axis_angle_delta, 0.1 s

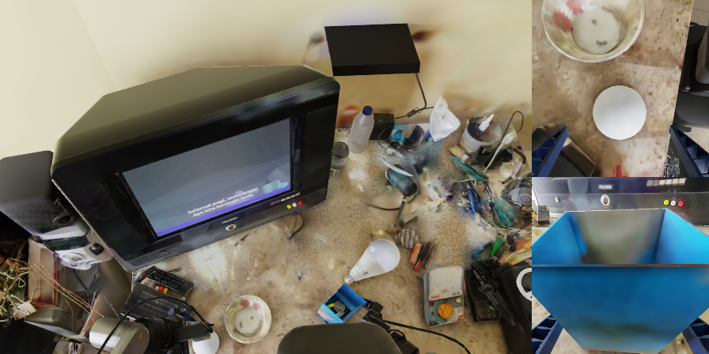R 298 -159 43, 68 65 -34, 67 -74 -4, 101. L 234 249 76, 8 -46 -88, -98 -18 0, 101. Camera 59 56 1270, 49 -2 -87, -6 -100 -1

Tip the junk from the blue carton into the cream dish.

right position: 0.0 0.2 -0.1; rotation: 0.61 0.76 -0.21 0.1
left gripper: 10.1
